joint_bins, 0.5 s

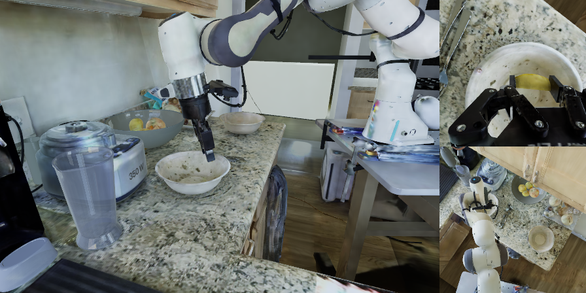R joints 14 49 13 -74 -9 111 10, 630 271 92, -21 -6 -97, -29 96 0, 53. Camera 588 945 384, 1 -93 -37, -100 -2 0

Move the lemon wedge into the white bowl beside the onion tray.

127 128 129 128 127 128 129 152
